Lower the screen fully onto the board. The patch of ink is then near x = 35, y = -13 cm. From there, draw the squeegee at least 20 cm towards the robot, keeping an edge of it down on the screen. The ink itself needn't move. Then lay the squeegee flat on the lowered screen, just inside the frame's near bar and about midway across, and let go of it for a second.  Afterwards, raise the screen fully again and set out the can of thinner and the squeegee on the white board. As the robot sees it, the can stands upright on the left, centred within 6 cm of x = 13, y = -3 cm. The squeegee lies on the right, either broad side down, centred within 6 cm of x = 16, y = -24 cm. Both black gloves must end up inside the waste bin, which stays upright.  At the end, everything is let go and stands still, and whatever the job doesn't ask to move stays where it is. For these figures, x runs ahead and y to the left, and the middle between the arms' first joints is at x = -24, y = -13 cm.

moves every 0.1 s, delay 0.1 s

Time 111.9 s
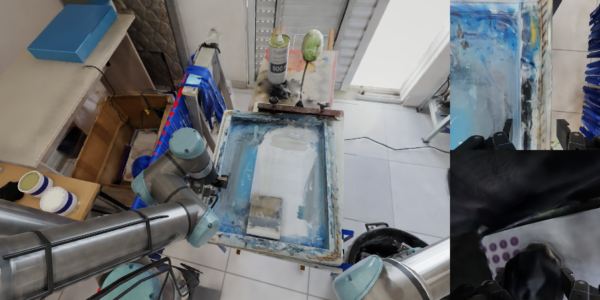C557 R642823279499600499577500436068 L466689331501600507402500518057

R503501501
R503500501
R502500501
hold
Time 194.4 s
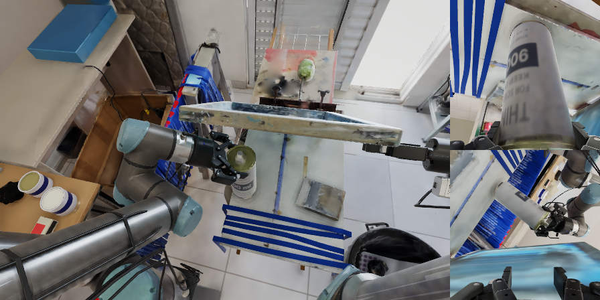C557 R569629328407515534469421447055 L501648330576565508489500599084

L513503493
L506502497
L503501499
hold
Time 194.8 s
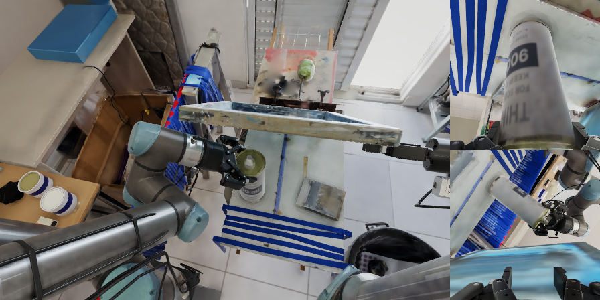C557 R569629328407515534469421447055 L504648328576564507491500600084

hold
L500502501
L499503501
L499506500
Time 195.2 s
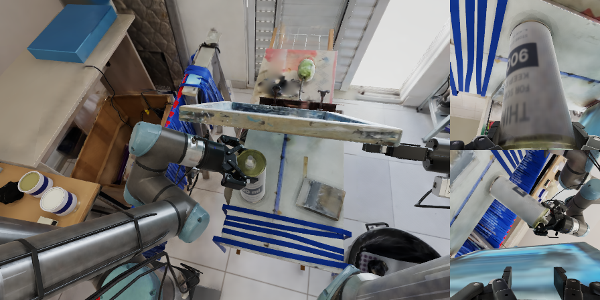C557 R569629328407515534469421447055 L505649328576564507491500600084

L499508500
L499509500
L499510500
L499508500
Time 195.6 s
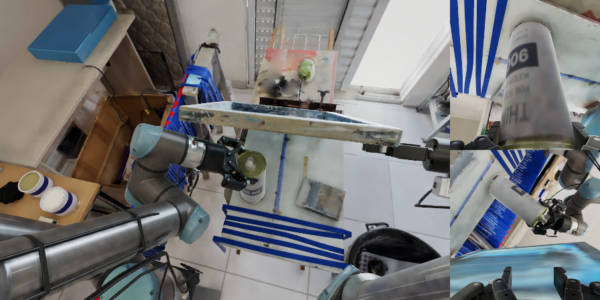C557 R569629328407515534469421447055 L505651328576564507491500600084

L499506501
L499504501500500500514
L500502501
L499501500
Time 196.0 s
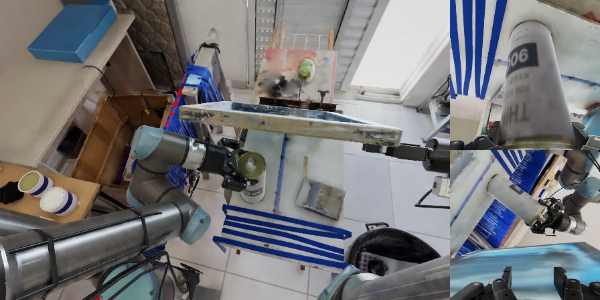C557 R569629328407515534469421447055 L505652328576564507491500600084

hold
L494496500
L490492499
L486487499
